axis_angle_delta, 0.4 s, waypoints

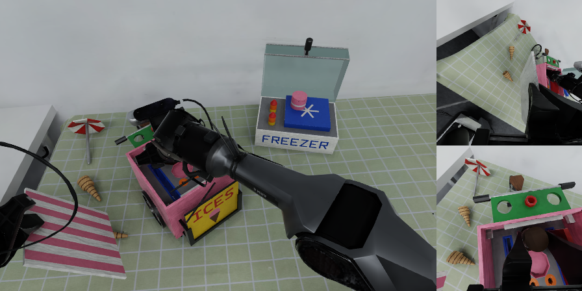R 427 138 122, 52 27 -81, 45 -89 -1, 47. L 206 304 226, 69 -4 -72, 51 -68 53, 5. Camera 17 9 606, 66 3 -75, 0 -100 -5

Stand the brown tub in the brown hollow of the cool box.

right position: -1.5 -1.3 2.7; rotation: -0.75 -0.52 0.41 0.1; gripper: 4.7
left position: 0.0 0.0 0.0; gripper: 0.0
